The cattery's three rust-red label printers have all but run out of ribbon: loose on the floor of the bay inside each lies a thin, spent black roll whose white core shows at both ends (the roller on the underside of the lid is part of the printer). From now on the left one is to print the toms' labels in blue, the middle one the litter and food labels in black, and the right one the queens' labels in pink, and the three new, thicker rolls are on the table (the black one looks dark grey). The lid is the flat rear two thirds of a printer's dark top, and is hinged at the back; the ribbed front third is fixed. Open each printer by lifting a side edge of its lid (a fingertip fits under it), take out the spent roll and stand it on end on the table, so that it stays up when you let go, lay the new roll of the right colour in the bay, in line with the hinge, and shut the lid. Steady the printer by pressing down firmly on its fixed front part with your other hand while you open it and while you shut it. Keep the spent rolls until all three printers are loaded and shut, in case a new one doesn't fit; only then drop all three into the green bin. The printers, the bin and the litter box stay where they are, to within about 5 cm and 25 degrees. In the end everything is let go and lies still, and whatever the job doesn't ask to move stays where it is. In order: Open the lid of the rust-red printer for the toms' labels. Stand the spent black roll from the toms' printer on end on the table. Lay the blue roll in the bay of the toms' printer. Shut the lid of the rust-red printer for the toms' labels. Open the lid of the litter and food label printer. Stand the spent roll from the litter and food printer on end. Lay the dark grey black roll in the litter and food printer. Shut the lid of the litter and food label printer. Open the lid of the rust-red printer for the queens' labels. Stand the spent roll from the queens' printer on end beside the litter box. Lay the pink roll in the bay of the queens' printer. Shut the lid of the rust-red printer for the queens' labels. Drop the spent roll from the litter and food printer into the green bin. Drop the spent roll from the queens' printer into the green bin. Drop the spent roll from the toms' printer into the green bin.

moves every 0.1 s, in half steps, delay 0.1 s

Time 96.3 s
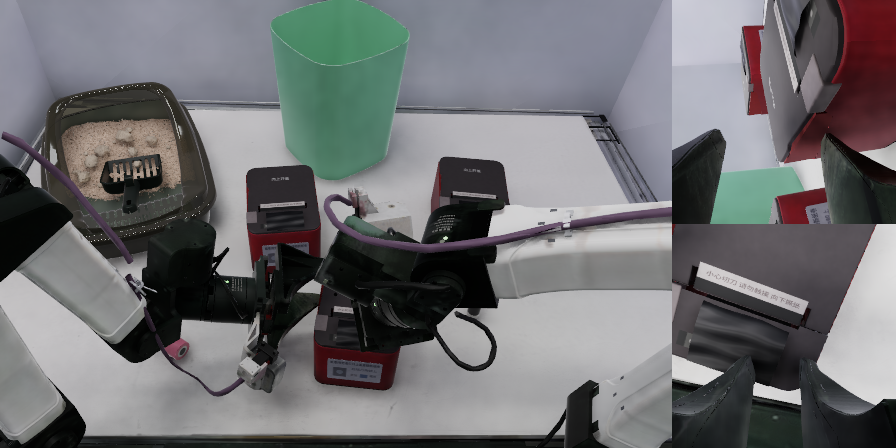C546 R514651349489582556597498522030 L500650364597521508480597488059

R537552475482498478500 L507502487
R536552473482498478500 L504502493
R536552473482498478500 L500502497
R537552475482498478500
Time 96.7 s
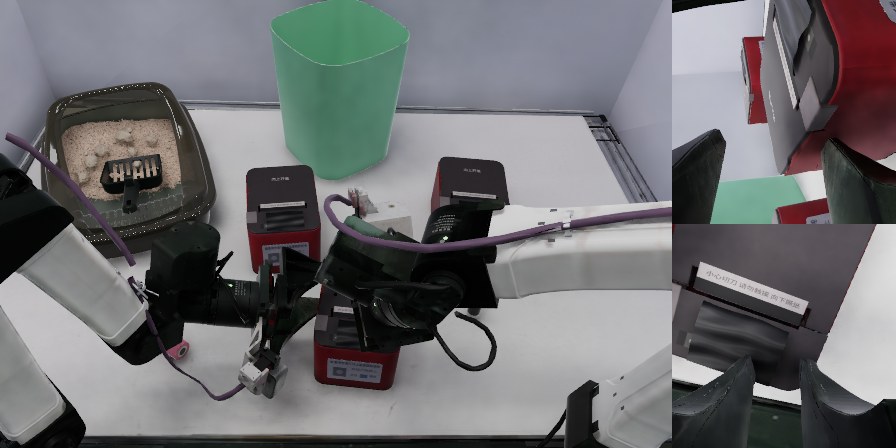C546 R514651349489582556597498522030 L501650362598521506479597488059

R537552475482498478500
R536552473482498478500
R537552475482498478500
R537552475482498478500
R536552473482498478500
R537552475482498478500
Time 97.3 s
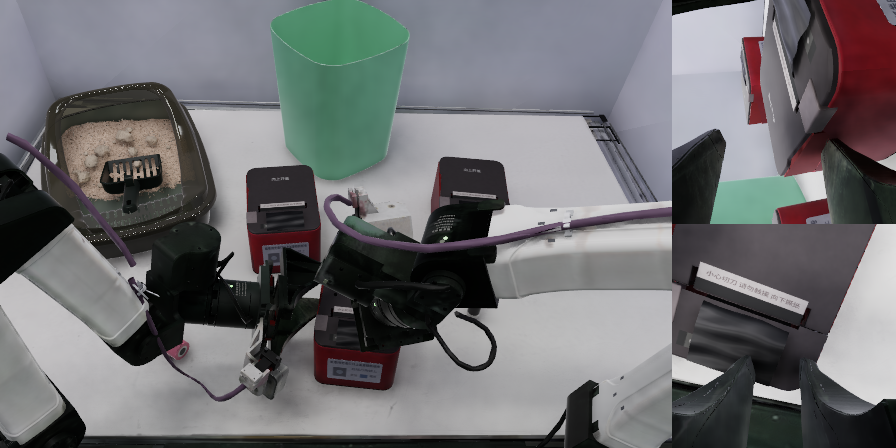C546 R514651349489582556597498522030 L502650362597522506479597488059

R537552475482498478500
R537552475482498478500
R537552475482498478500
R537552472482498478500
